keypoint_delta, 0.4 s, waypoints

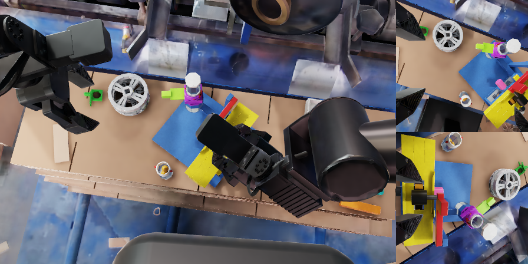R 60 687 151, -24 88 42, 60 -21 77, 48. L -199 595 204, 20 98 4, 19 0 -98, 73. Camera 773, 0 97 25, 100 0 0

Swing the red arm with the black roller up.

R496513505504499502499502495 L500500500499500505501500496
